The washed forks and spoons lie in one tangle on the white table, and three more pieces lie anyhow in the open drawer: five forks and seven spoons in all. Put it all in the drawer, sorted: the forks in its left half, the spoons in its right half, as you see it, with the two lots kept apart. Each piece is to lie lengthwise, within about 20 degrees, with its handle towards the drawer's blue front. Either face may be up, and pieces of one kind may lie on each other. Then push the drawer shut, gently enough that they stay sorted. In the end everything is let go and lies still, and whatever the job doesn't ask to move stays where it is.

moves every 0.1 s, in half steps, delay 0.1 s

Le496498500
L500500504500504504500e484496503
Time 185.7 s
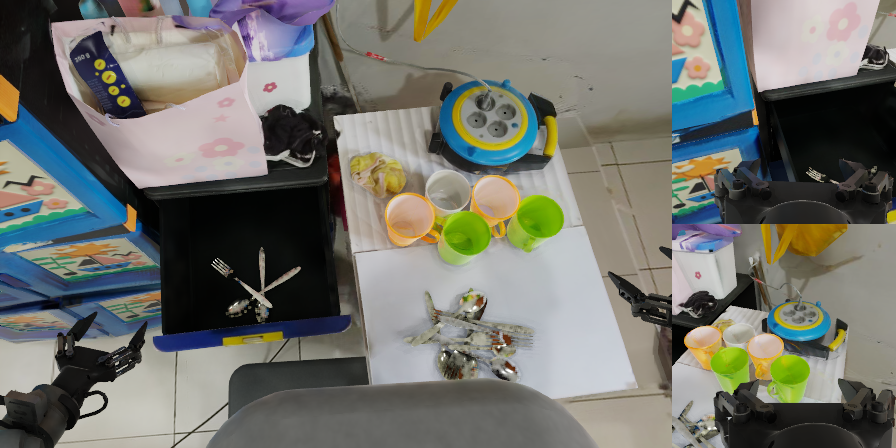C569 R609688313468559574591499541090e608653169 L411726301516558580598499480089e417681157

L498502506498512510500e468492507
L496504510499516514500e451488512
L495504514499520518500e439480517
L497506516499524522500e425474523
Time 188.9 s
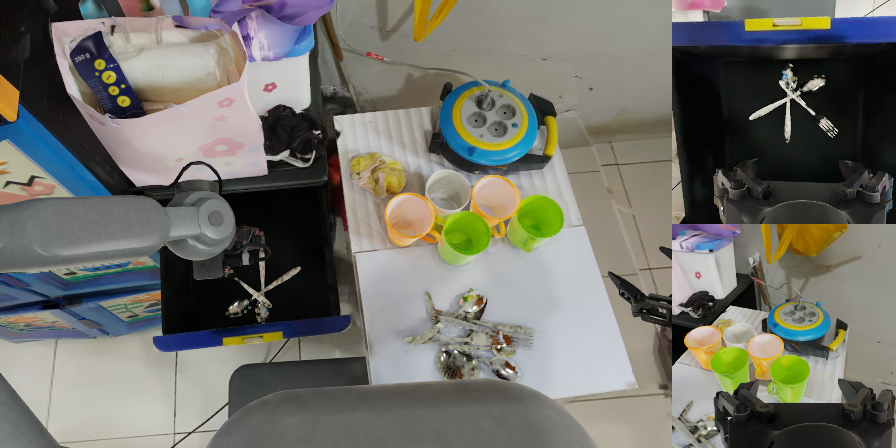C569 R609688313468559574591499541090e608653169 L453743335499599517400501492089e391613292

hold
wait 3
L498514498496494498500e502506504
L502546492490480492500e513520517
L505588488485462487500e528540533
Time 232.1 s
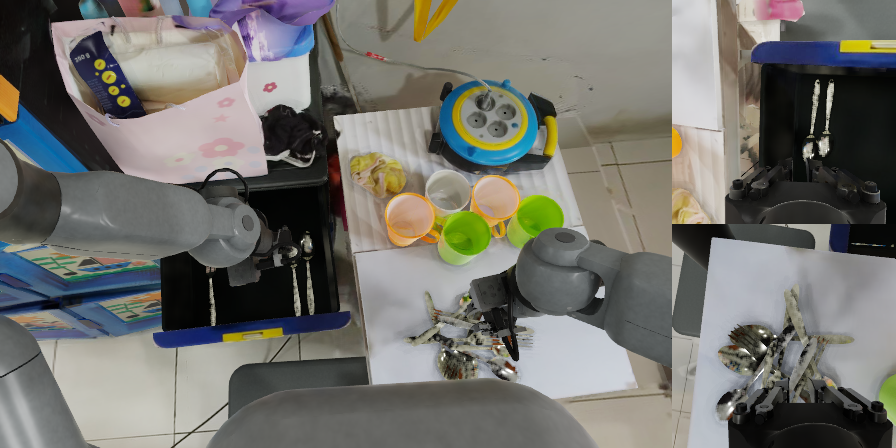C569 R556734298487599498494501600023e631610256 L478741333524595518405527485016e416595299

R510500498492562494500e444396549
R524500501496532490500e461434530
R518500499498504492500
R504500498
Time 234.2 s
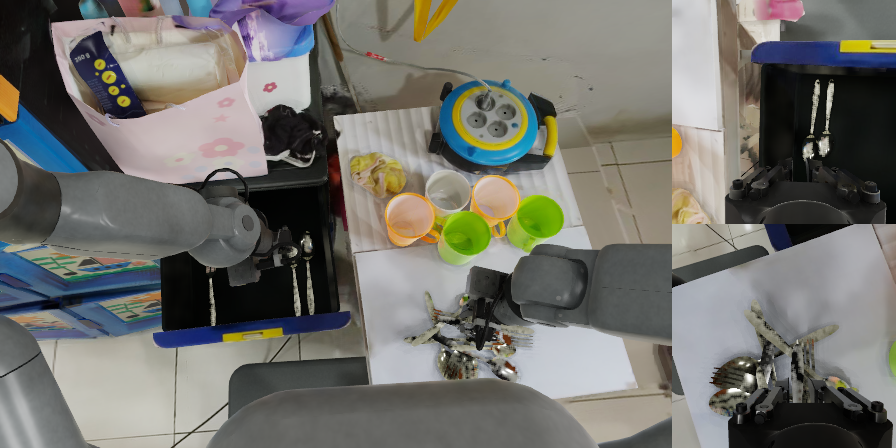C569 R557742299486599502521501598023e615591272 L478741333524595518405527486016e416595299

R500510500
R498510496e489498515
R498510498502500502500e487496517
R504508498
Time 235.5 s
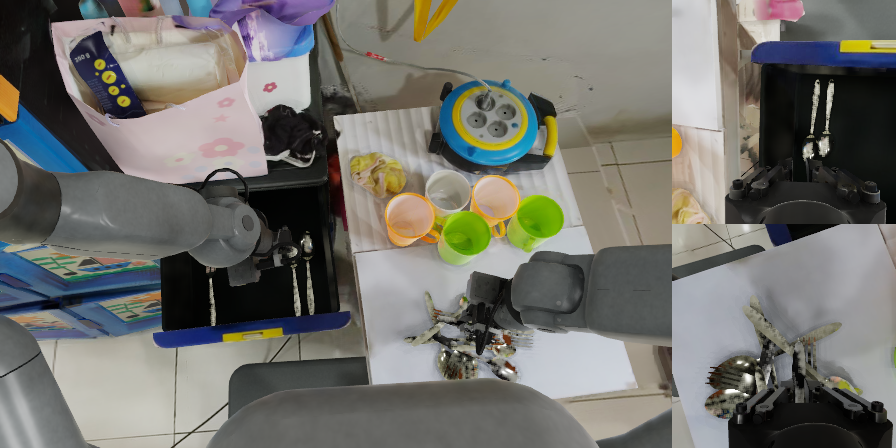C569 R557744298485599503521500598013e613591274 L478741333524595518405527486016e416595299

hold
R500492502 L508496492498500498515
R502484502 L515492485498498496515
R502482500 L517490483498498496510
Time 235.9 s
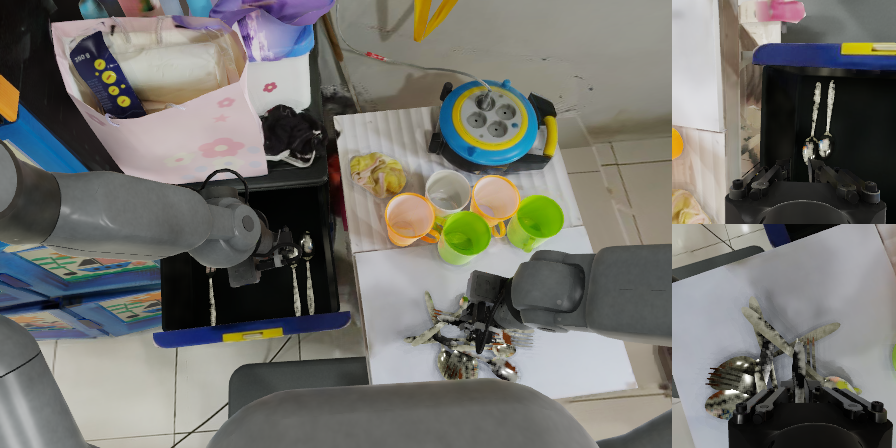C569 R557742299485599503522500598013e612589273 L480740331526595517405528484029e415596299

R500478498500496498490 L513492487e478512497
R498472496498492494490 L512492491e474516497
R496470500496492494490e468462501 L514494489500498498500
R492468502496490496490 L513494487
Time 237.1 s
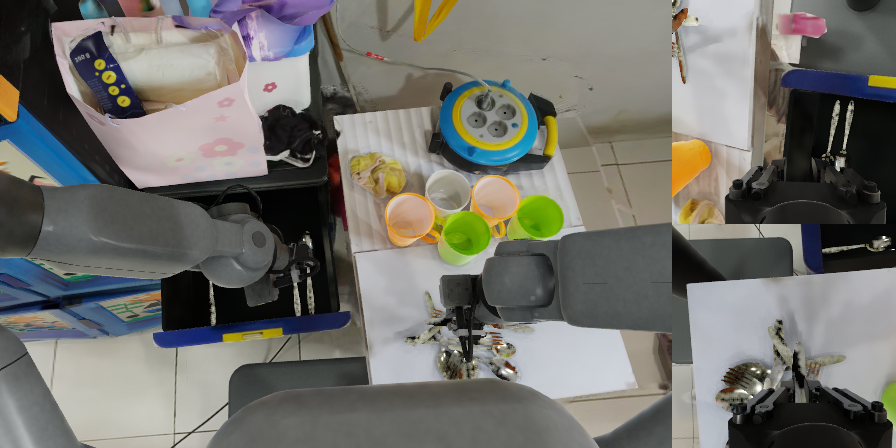C569 R547734298491600502489497599013e597579279 L489735322529594517408533479030e410598298

R470502493506476498490 L517492481498498498500
R470502491504476498490e451488528 L517490481498496498500
R472502493504476498490e445484529 L517490483498498496500
R474502495504474496490 L517490481498498496500
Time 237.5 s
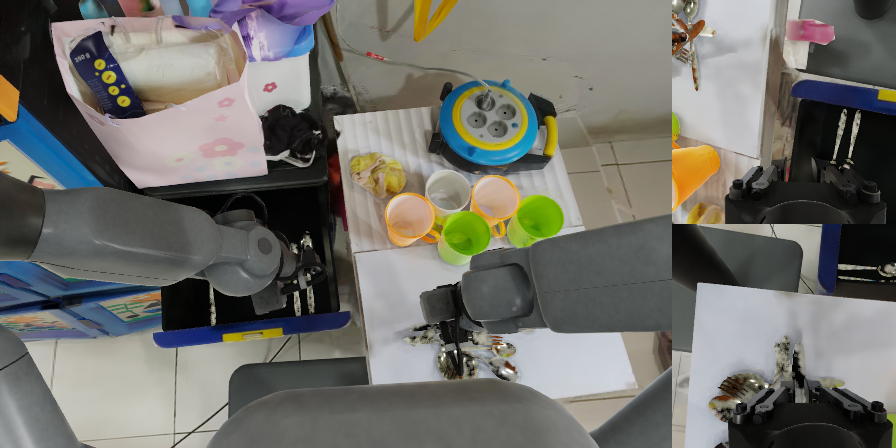C569 R542734297492600504475494597013e591577283 L492734319531594516409534477030e410598298

R472502495504474496490 L517490483
R472502495504476496490 L519490481500498498500
R474502493504478496490 L519490479498498498500e494510502
R474502495504478498490 L521490477498498496500e492512502
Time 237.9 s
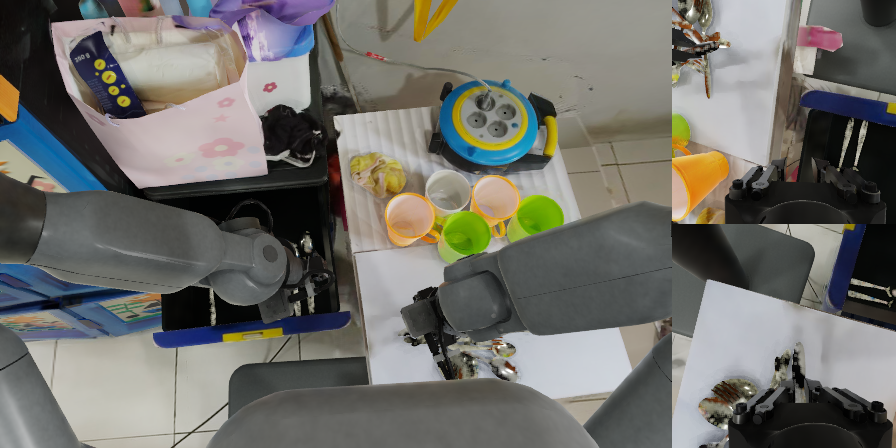C569 R536734296494600505459492591013e583576287 L495732316532593516410535475030e410598298

R480500495504484498490 L517492485
R484500497502486498490e462492510 L515492483498498498500
R484502495502486498490e462492510 L517490483498496498500
R486502501504486498490 L519490479
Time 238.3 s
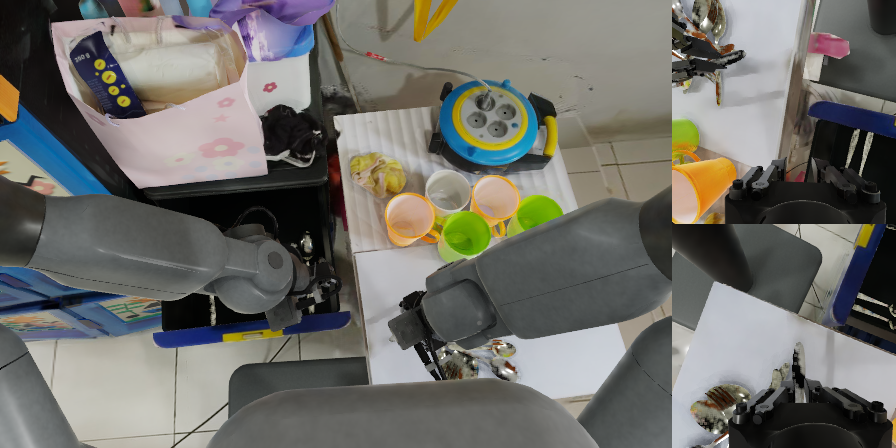C569 R532735296494600507448491585013e576576290 L499730312534593516412537472030e410600298

R486500499502488498490 L517492481498500498500
R488500497502490498490 L515492483498498496500e494510502
R488500499502490498490 L511494485e492512502
R492500496502492498490 L509496486
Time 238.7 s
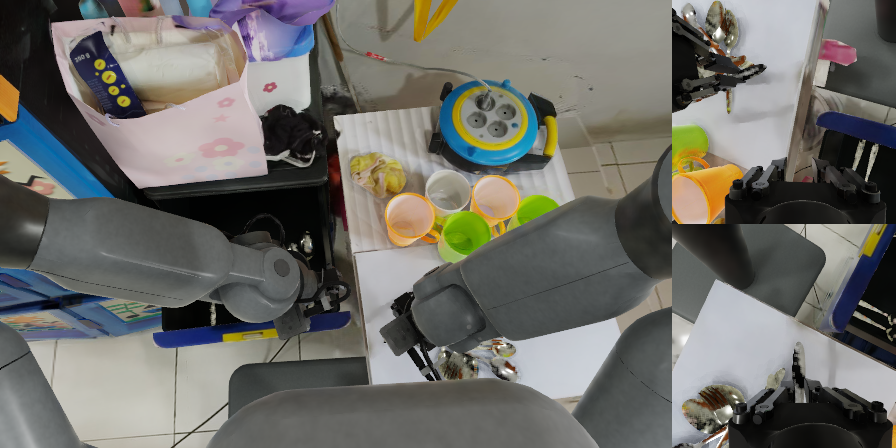C569 R529735296495600508443490581013e572575291 L502728309536592516413539471030e410600299

R492500498502492498490 L510496490
R492500498500492500490e502506506 L510496490498498498500
R492500498500494500490e506508506 L510496490
R492500500502496500490 L508496490
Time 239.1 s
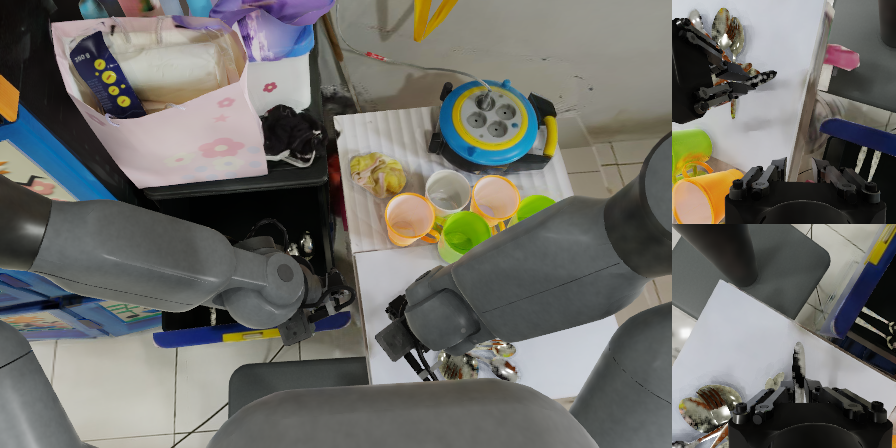C569 R528735295495600508439490579013e571576292 L504727308536592515413539469030e410601299

R490500500502494500490 L508496492
R492500500500494500490 L508496492
R494500498500494498490 L508496492498500498500
R494500500 L508498492e496508502
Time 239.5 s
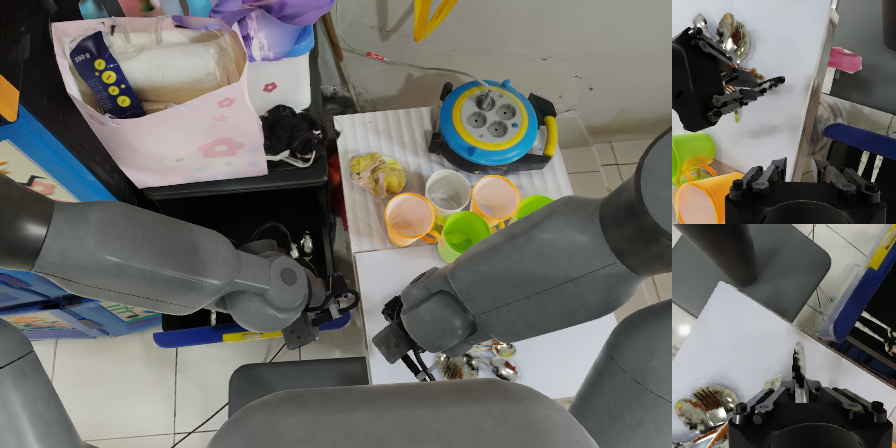C569 R527735295495600509436490577013e571576293 L505726306537592515414540469030e410601300

R494500500502496500490e502506506 L508498492
R494500502502496500490e504506506 L506496492500498500500
R492500498500494500490 L506496492
R492500498 L508498490
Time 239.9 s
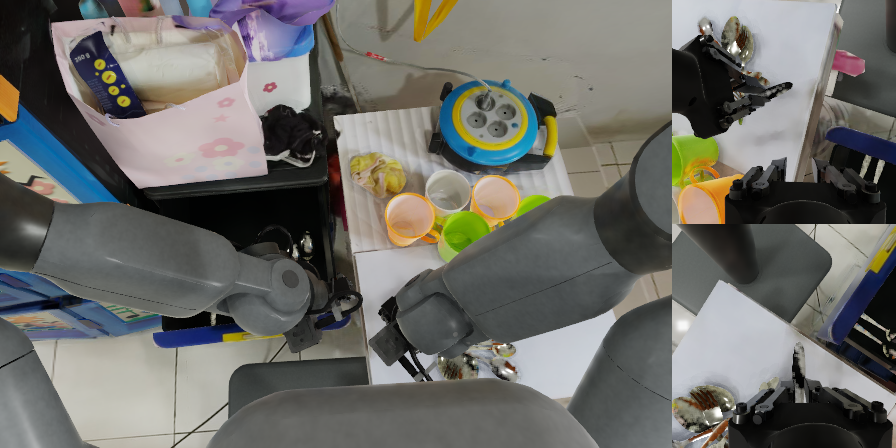C569 R526735295496599509434490574013e570577293 L506726305537592515414540468030e410602300

R494500500502496500490 L508498492498500498500
R494500500502494498490 L506498492
R496500498 L504498494
R498500500502450496490e484492497 L504498496
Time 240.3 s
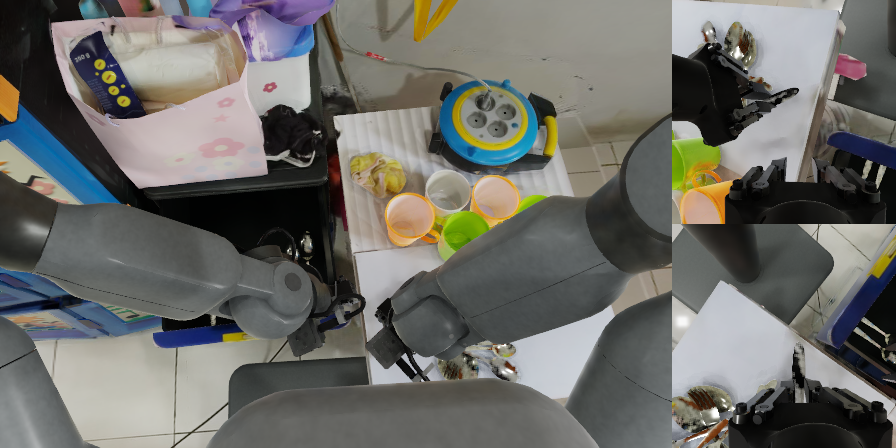C569 R525735295496599510432490572013e567576293 L507725304538591515415541468030e411602300

R498500502504406492490e470484491
R506500506505396488490
R506500506507396488490
R512500507509396486490e478490493
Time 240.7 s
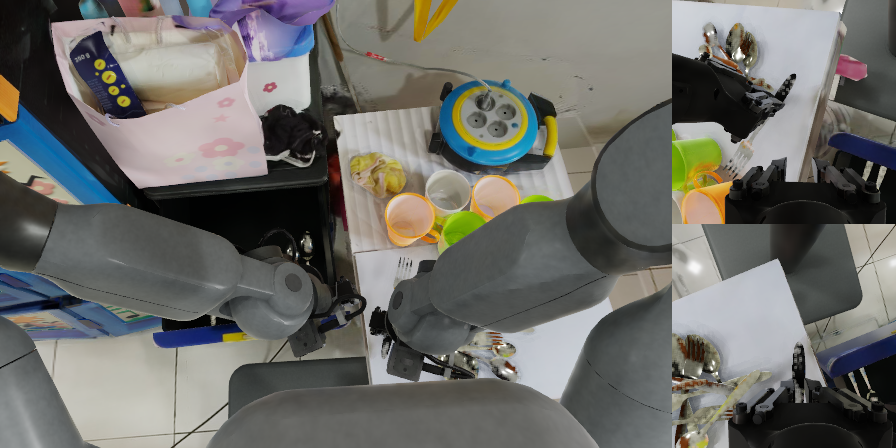C569 R523735294494599509400494505013e561573292 L508725304538591515415541468030e411602300

R510500506507394488490e502500500
R496500502502442496490
R502500506502490498490
R502498504
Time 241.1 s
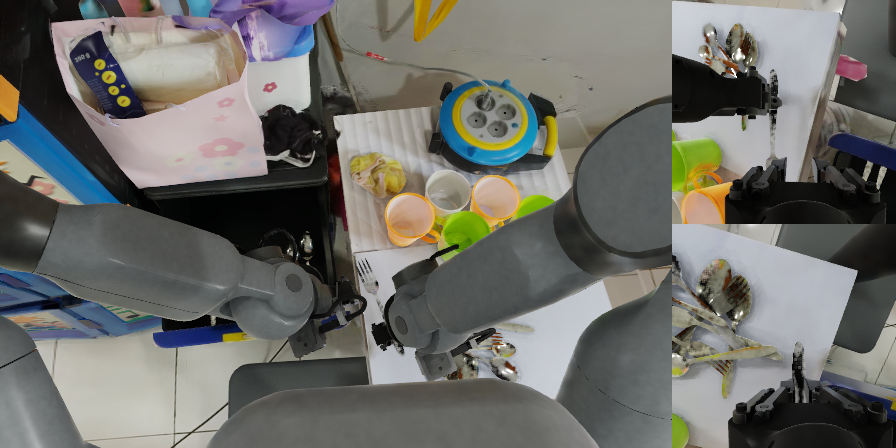C569 R524735294495599510408500460013e559572291 L508725304538591515415541468030e411602300

hold
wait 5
L524508507
L544514510
L549514516
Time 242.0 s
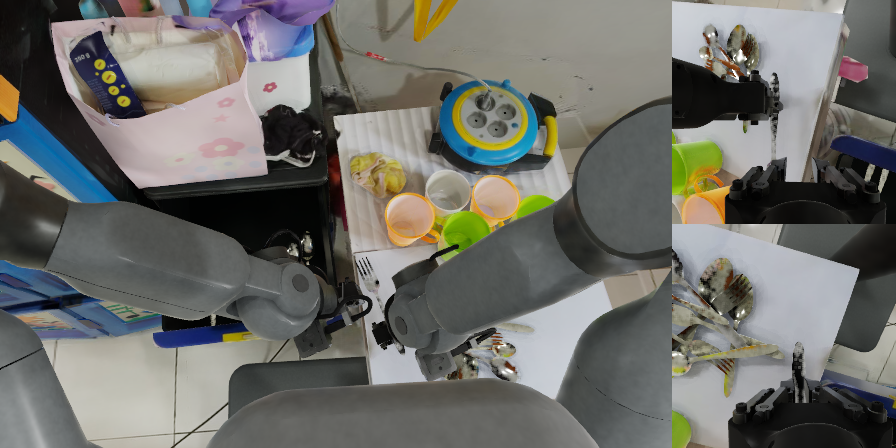C569 R524735295496599510408500460013e558572291 L513727304538591514414540468030e415604303

L539510514
L521506511
L512510509e502526510
L510516510e501532512
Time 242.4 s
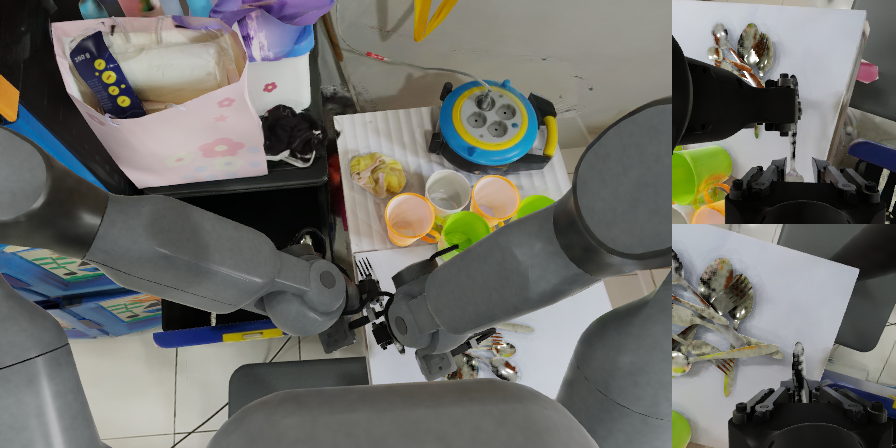C569 R524735295496599510408500460013e558572291 L518729305538591514414540468030e420607306

L510518508
L508514508
L508510508
L506510508
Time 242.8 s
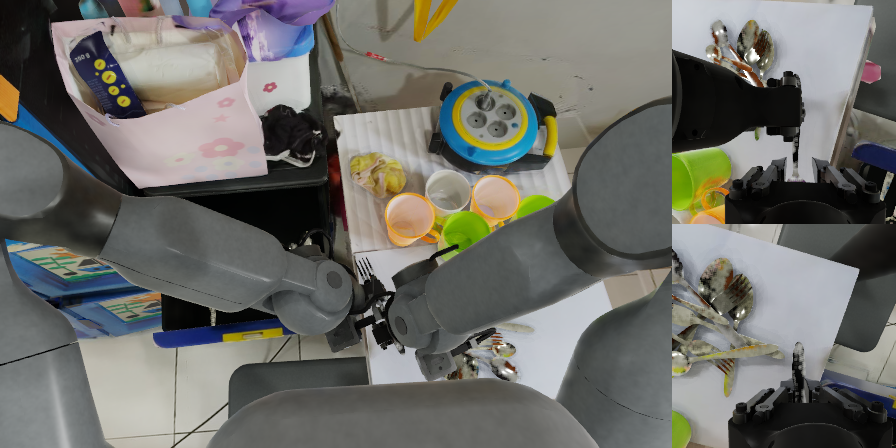C569 R524735295496599510408500460013e558572291 L520732306538591514414541468030e421612308

L504510508e496524506
L504512508e494528506
L506510508
L502504508
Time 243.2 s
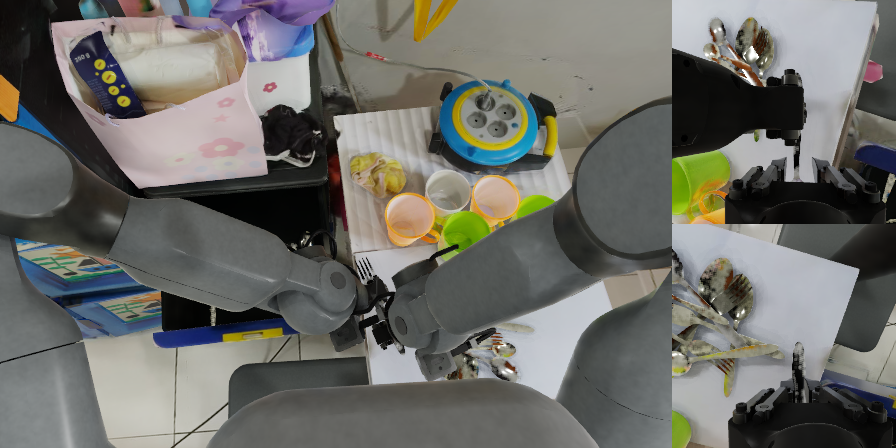C569 R524735295496599510408500460013e558572291 L521734306538591514414541468030e421615309

L500500506
L500500504
L500500504
L500500504
L500500504
L500500504
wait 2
L500500502500498500469
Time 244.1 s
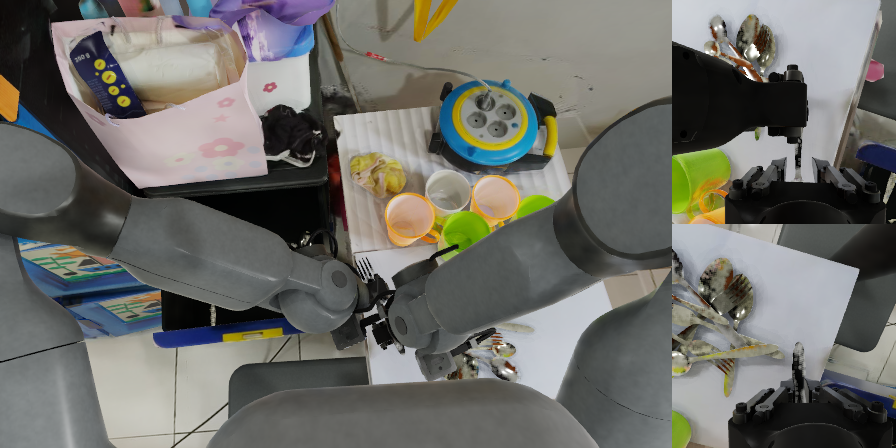C569 R524735295496599510408500460013e558572291 L521734307538591515415541468024e422616309

L500500500500498500469
L500500500500500500481
L500500498500500500492
L500500498500500500492
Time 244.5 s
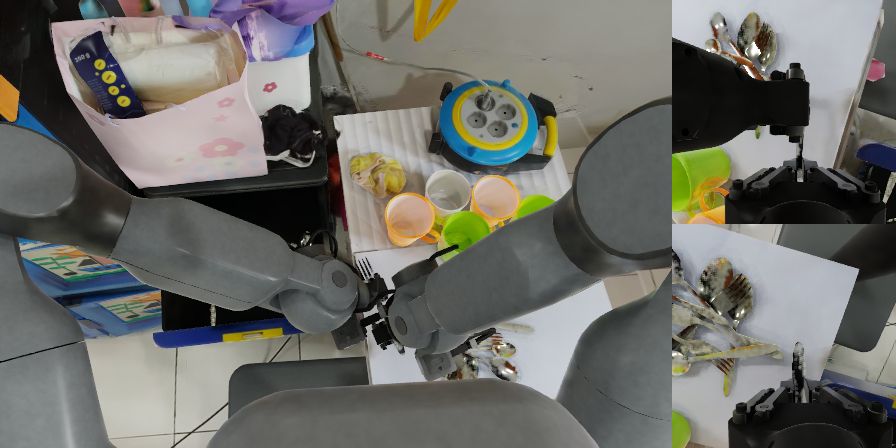C569 R524735295496599510408500460014e558572291 L521734307538591515415541467007e422616309

L500500498500500500492
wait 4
R500500500500500500514
R500500500500500500512
R500500500500500500509
hold
hold
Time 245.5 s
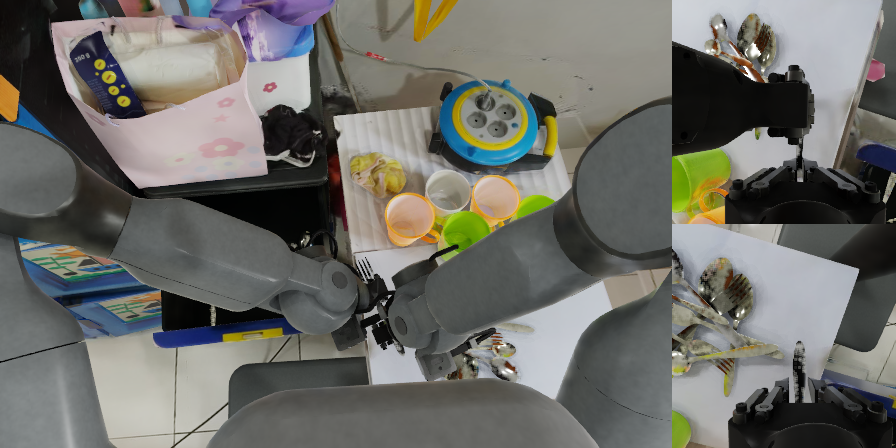C569 R524735295496599510408500460024e559571291 L521734307538591515415541467007e422616309

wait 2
R500488500
R502478498
R500470500e569498483
R498468498e583504484
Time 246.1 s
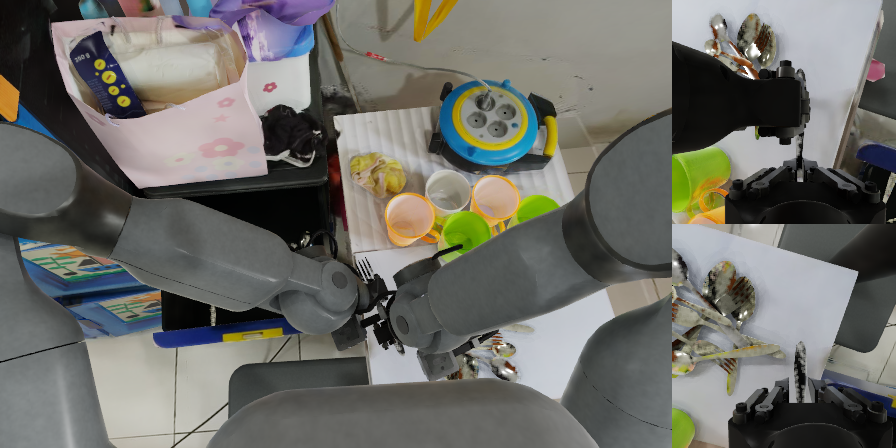C569 R525731294498599510409502460024e562570288 L521734307538591515415541467007e421616309

R488476499 Le488516501
R502492502496506506500 L486500499e476516497
R518502505494514504500e558516495 L478498499
R527504511494518504500e562518495 L472500497
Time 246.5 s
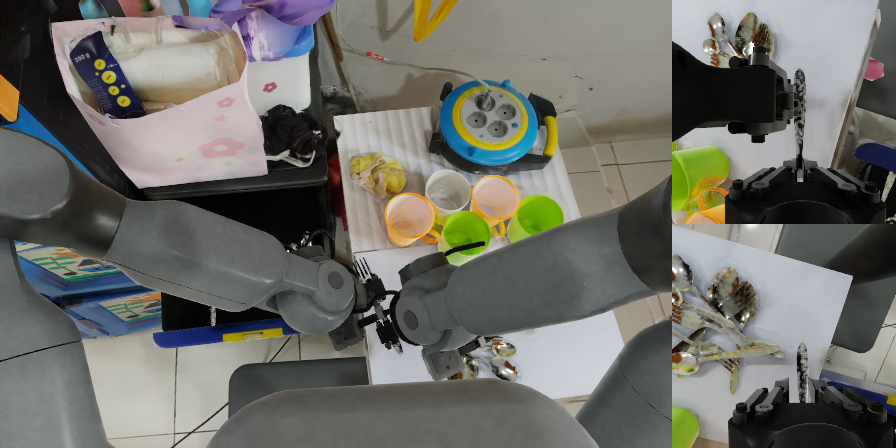C569 R527729294495600508406498465024e574571286 L518734307538591515415541467007e417617308

R520506507494516506500 L472500497
R524506509494518504500 L472500501
R526504509494518504500 L472502503
R525504511494518504500 L470502507500502502492
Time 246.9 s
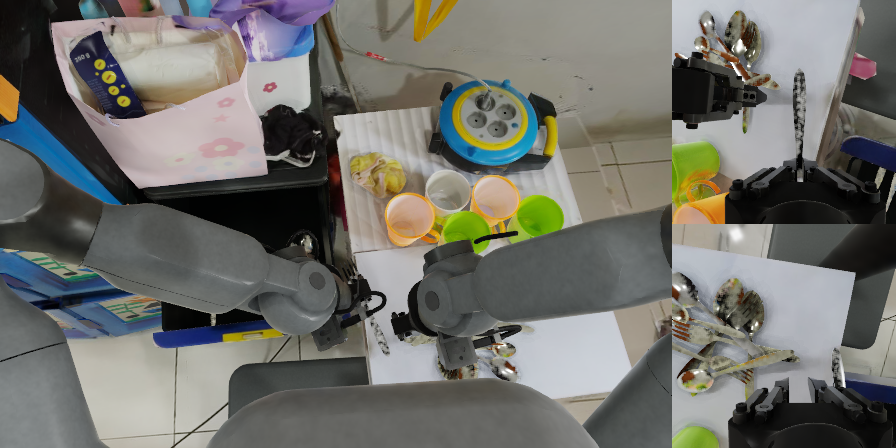C569 R532730295493600504403495475024e582574285 L513734307538591515415541467007e413616306

R523504511494516504500 L474502505
R520504509494514504500 L477504513e477500489
R520504509496514504500 L477506515500504502492e478502491
R520504509496514504500 L477508519
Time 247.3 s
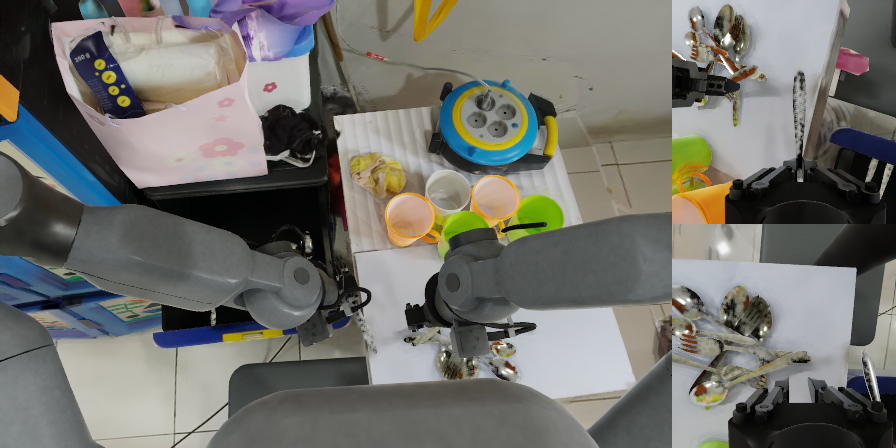C569 R537731296491600501401491487024e588575282 L508735309537592513413539470007e409616304

R520504507494514502500 L477506523502502502492
R518504509494514502500 L475506525
R512502507498508502500 L485504517
R510502506498508502500 L487504519500502502492
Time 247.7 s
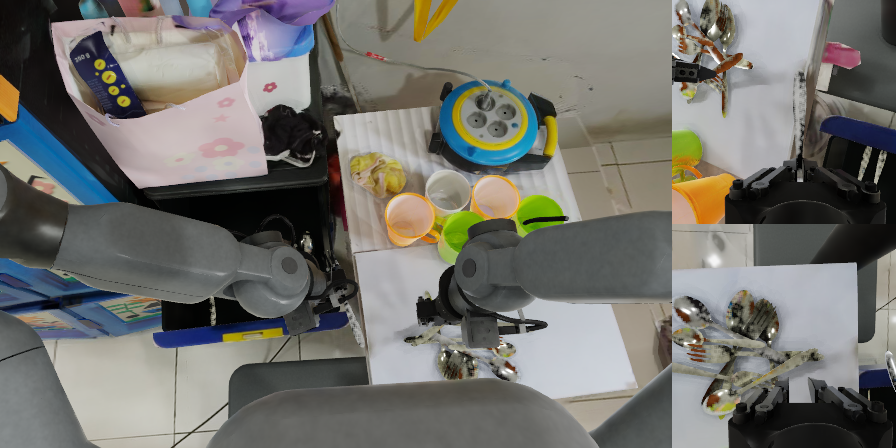C569 R540732297490599498401490494024e591576281 L504736312536592514413539471007e406615303

R510502506496508502500 L485506521
R512504507496508502500 L479506531502502502492
R514504507498510502500 L479508527
R514502505496510502500 L481506529502502502492
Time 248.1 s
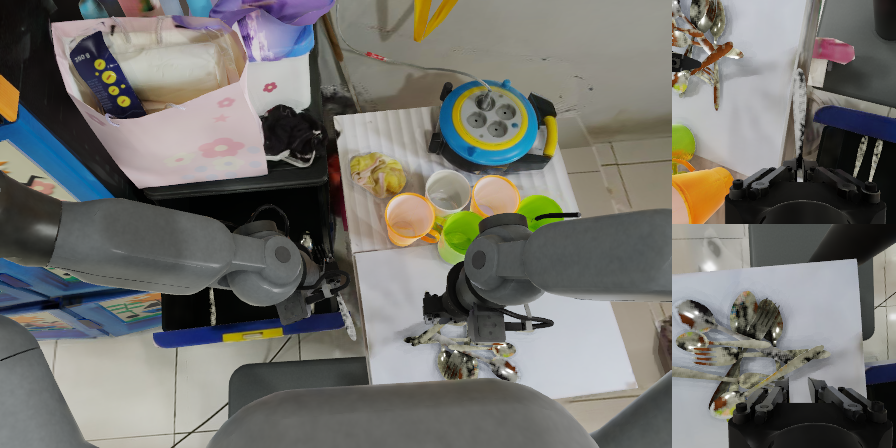C569 R543732298489599496401489500024e593577280 L501738316536593513411538473007e405615302

R512502505496510502500 L479506527
R512502507498510502500 L479506529502502502492
R510502504498508502500e526514493 L483506523
R510502506496508500500e528516493 L483506523500502502492
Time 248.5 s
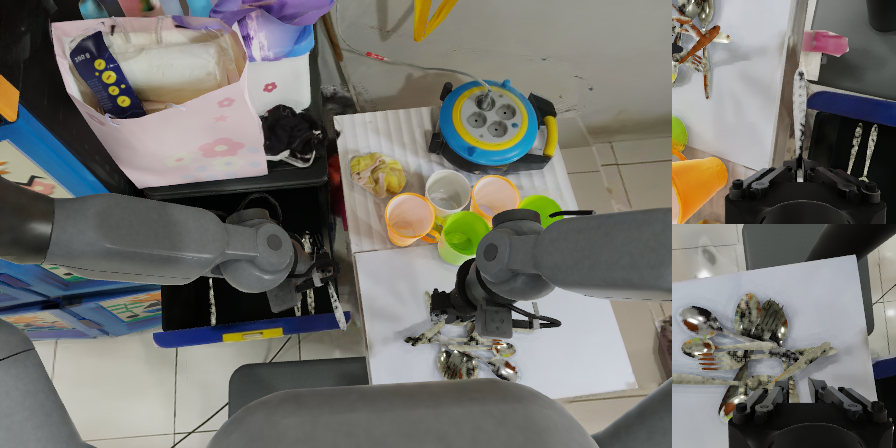C569 R545733298488599495401488506024e596578279 L497739320535593512410537475007e403614301

R510502506496508502500 L481506525
R510504508498508502500 L479506529502502502492
R514504505496508502500 L479506527502504502492
R514502505496508502500 L481506527
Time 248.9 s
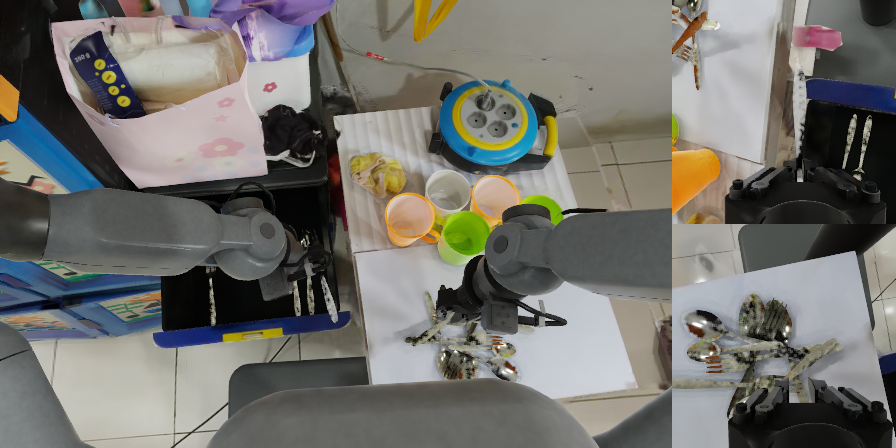C569 R548733299487599492401488511024e600580278 L494741324534594511409535478007e403614300

R514502507498510500500 L479506529500502502492
R512504505496510500500e528518491 L481508527
R512504505496508500500e534522488 L483506525502502502492
R500502506498514502500 L485506521
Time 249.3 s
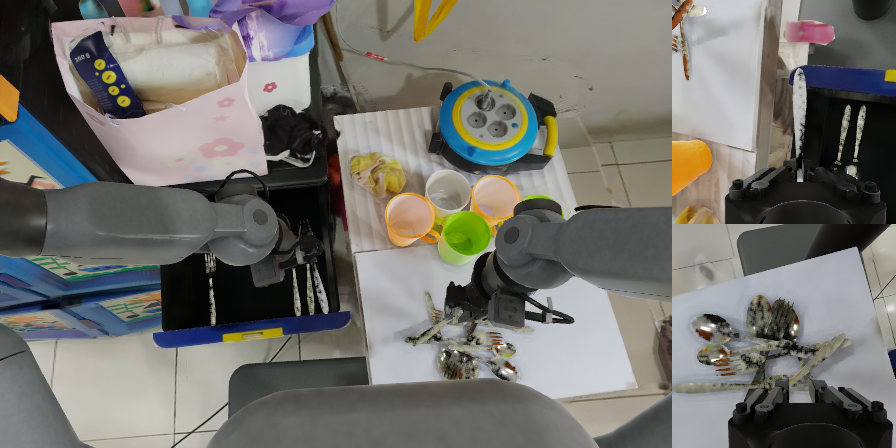C569 R551734300487599490402488518024e602581277 L490742329533594510408534480007e402614300

R496500504498518500500 L485504519
R498500502498518500500 L485504519500502502492
R500500502498516500500e516510493 L487506517
R502500500498516498500e520512491 L489504517
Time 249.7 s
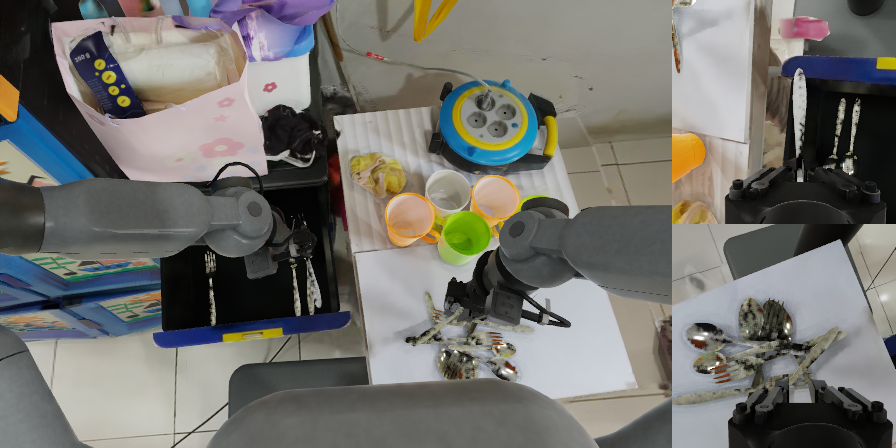C569 R551734300486599490406490532024e605583276 L488743332532594510407533482007e402614300

R496498502498514500500 L491504514
R494498500498512500500 L491504512502502500492
R498500502500512500500 L490504510
R498500502500510500500e516512493 L490504508
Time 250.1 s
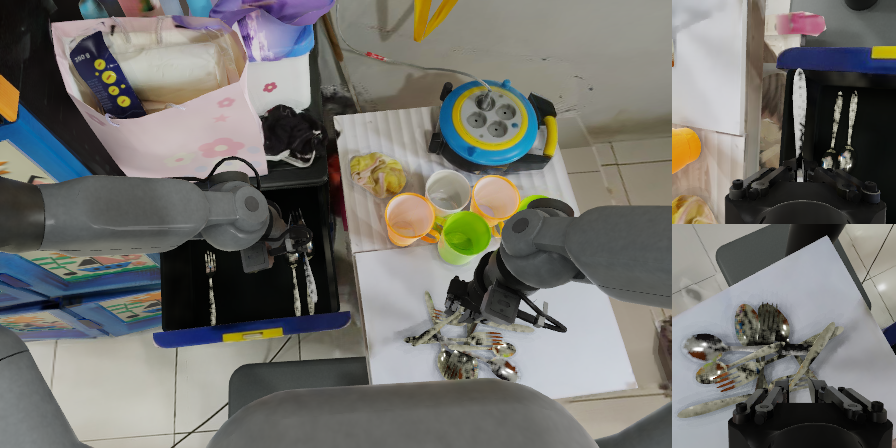C569 R551734300485599491409490540024e607584275 L486744334532594510407533483007e402614300

R500500500498510500500e518514493 L492502510500500502492
R494498500498508500500 L492502510
R496500502500508500500 L492502510
R498500502500510500500 L492504510500502500492
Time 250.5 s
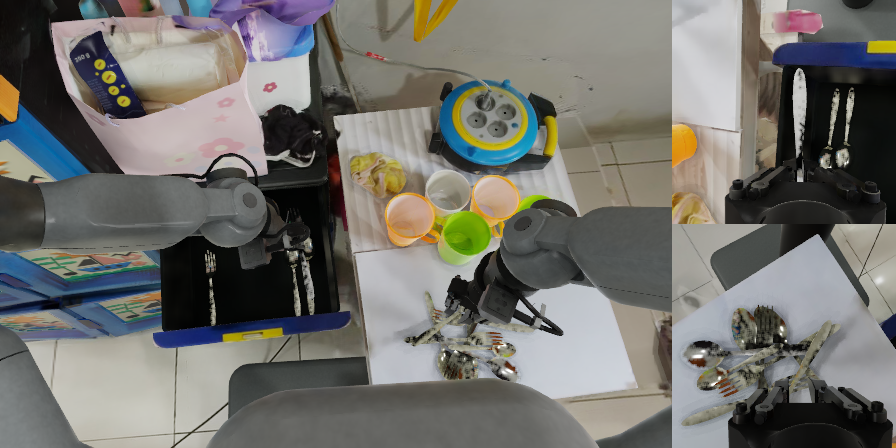C569 R551734300486599491412491546024e608586274 L485744335531595510407532483007e402614300

R498500498498510500500 L492504510
R500500500498508498500e516514495 L492504510
R500500500498510498500e520516493 L492502508
R494500502498510502500 L492502508500500502492
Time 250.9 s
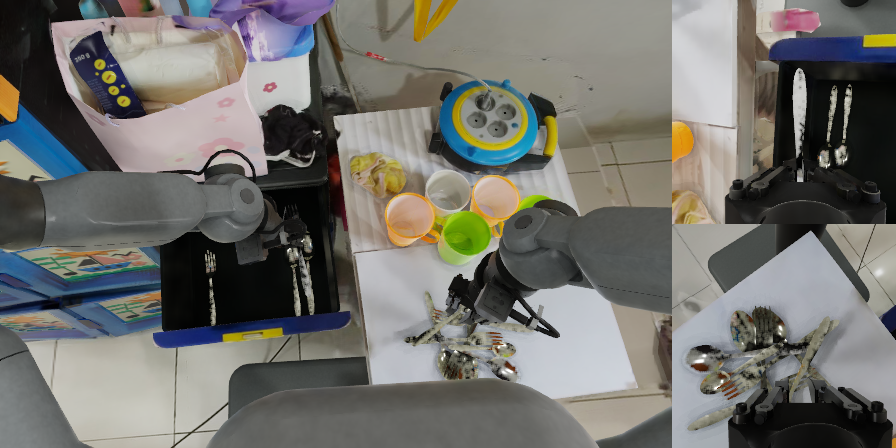C569 R551734300486599491415493553024e610587274 L484745337531595509407532484007e402615300

R496500502500508502500 L492502510
R500500502494552496500 L494502508
R498500500486594491500 L496502504
R498500496490556494500
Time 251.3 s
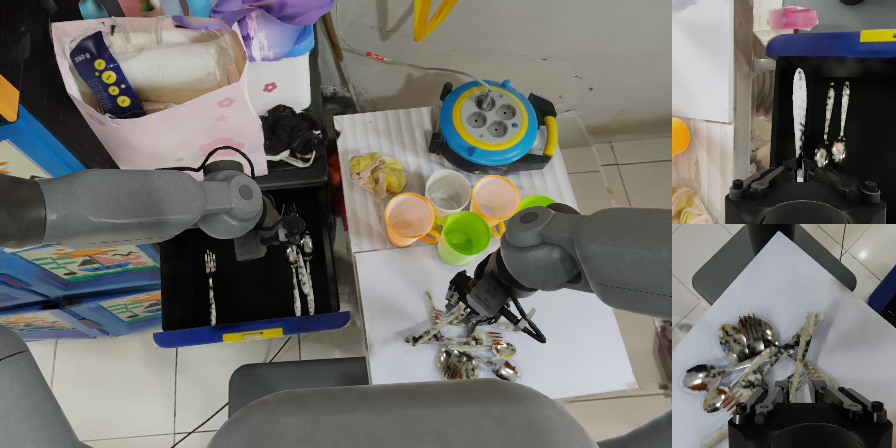C569 R552734300486599491442499581024e612588273 L483745338530595509406531484007e402615300

R496500498498510500500e512512495
Re512510495
R496500500
hold
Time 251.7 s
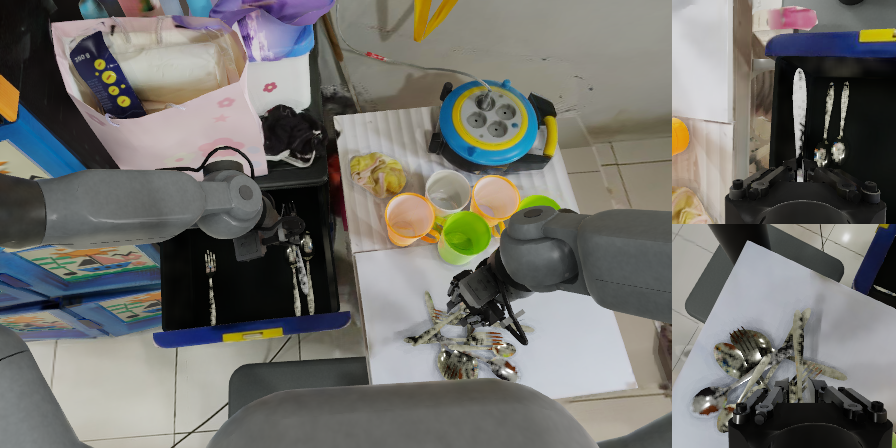C569 R551734300486599491445500584024e613590273 L483745338530595509406531484007e402616300

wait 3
L490518506e502508504
L461566518498500504492e509532514
L419630526494500510492e519564525
L379680524493500516492e527590531
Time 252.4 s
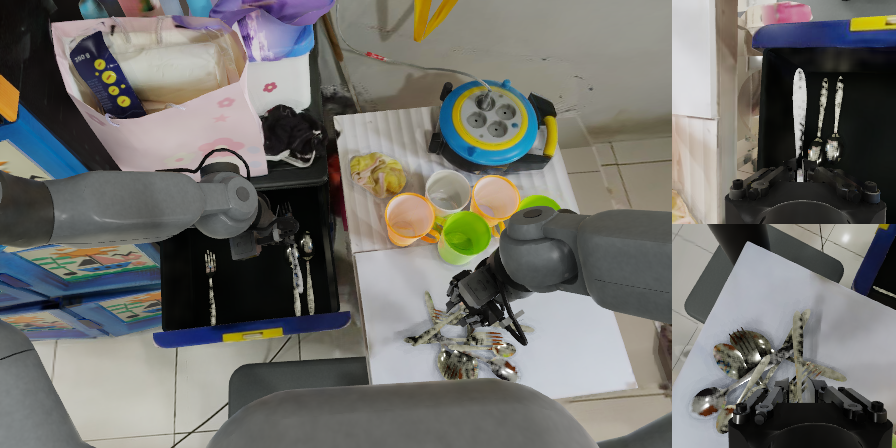C569 R551734300486599491445500584024e613590273 L473763342527596507405528485007e405625303

L348702511493504522492e533606529
L337696491491510524492e535610520
L347670479491514522492e533604513
L375628478495514518492e526584505
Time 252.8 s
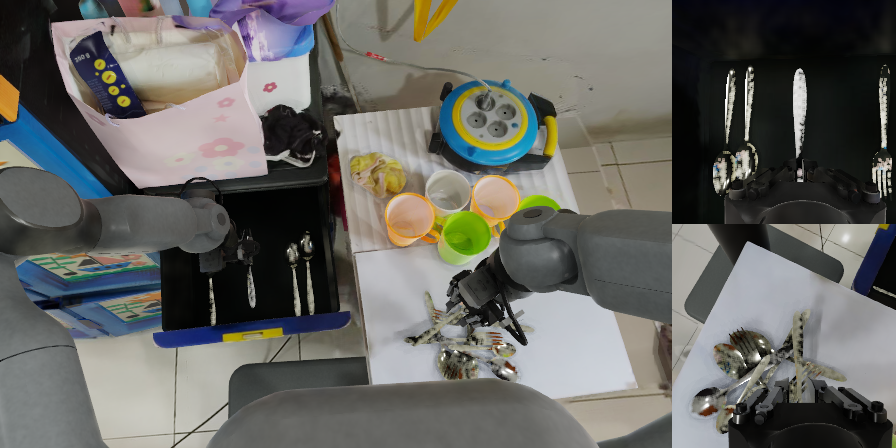C569 R551734300486599491445500584024e613590273 L442800339513599500401513492007e410642307

L421576484497508512492e516552501
L470528495498502506492e508522500
L496504506
L502498504
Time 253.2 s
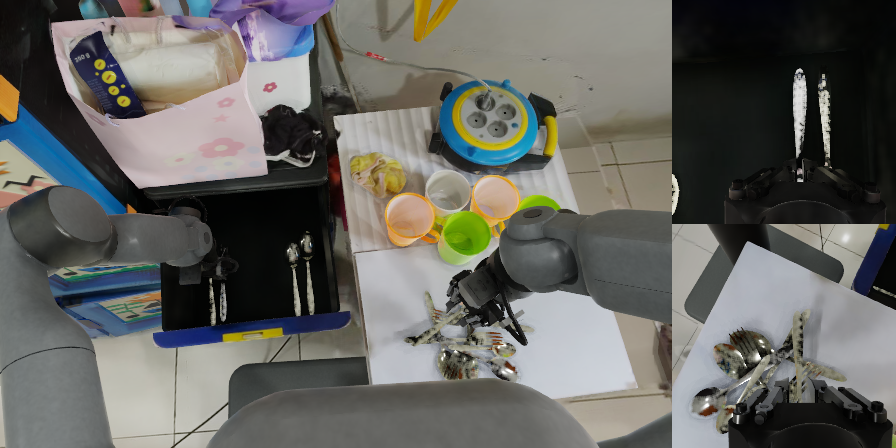C569 R551734300486599491445500584024e613590273 L435807337509600498401508494007e412649307

hold
hold
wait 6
R500504500 L502500500500500500514
R498508500 L502500500500500500510
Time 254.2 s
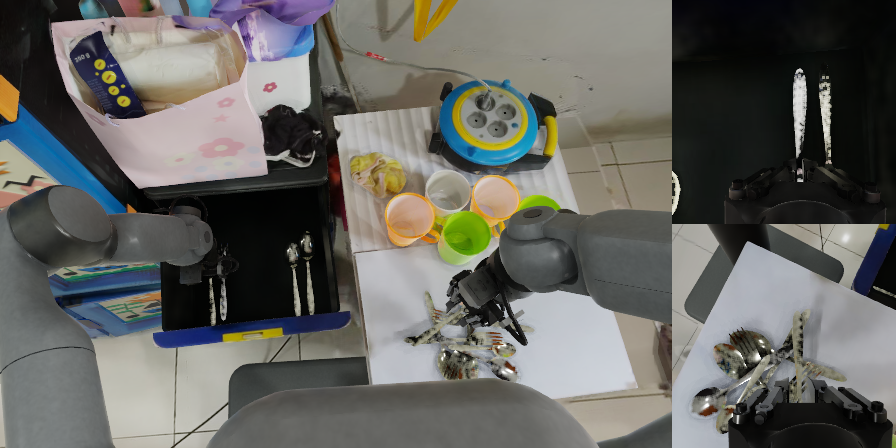C569 R551735300486599490445500584024e613590273 L436807337509600498401508494012e412649307

R498510502 L500500500500500500507
R498510502
R498514504 L498488500
R498516502 L498478500
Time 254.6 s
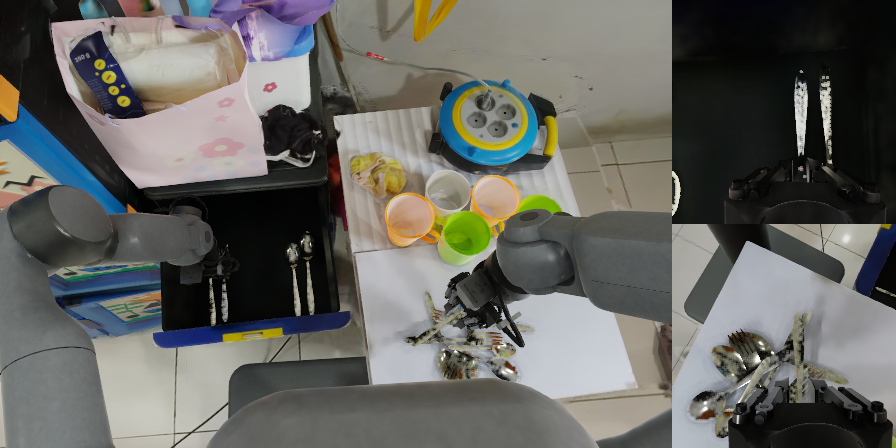C569 R550737300486598490445500584024e613592275 L436806337509600498401509495016e412648307

R500512502 L496482500
R500512502 L496484498
R500512504 L494482496
R500512502 L494480498
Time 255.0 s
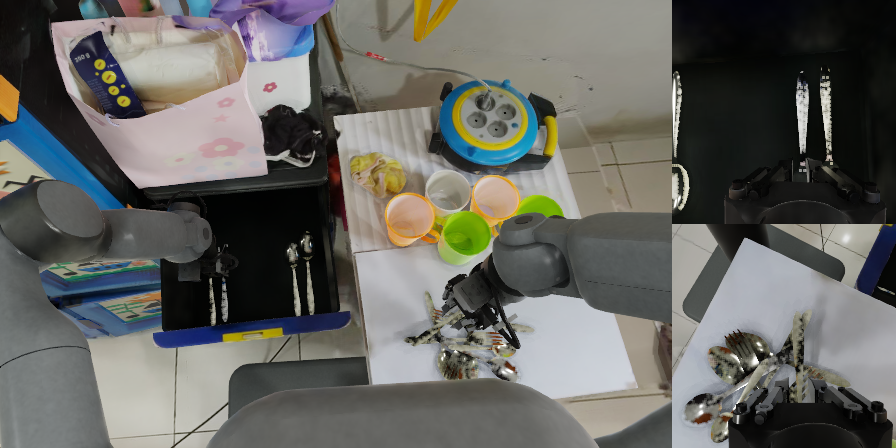C569 R550739299486598490445500584024e612593277 L436801338509600499401509495016e411645307

R500510504 L494484496
R500508504 L496490496
R500506504 L496490496
R500506504 L496488496
